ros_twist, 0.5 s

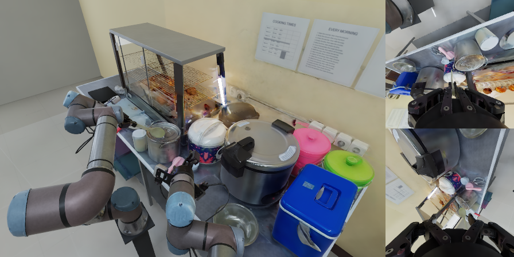R 241 182 447, 52 77 -36, -73 18 -66, 88. L 183 566 410, 74 -20 -64, 26 97 0, 8. Camera -53 -297 1062, 45 64 -63, 82 -58 0

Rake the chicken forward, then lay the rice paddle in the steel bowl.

right_twist: {linear: {x: -0.011, y: -0.026, z: -0.017}, angular: {x: -0.02, y: 0.02, z: -0.03}}
right_gripper: {position: 0.088}
left_twist: {linear: {x: 0.000, y: 0.000, z: 0.000}, angular: {x: 0.00, y: 0.00, z: 0.00}}
left_gripper: {position: 0.000}
